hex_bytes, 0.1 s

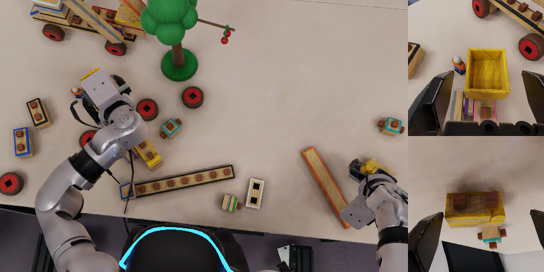R 369 879 153, 25 88 40, -81 -4 59, 84. L -225 812 335, -52 50 70, 80 -1 60, 68. Camera 917, 0 96 27, 100 0 0

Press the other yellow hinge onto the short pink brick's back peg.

7FD7F87FE800800800048800800800800800800333
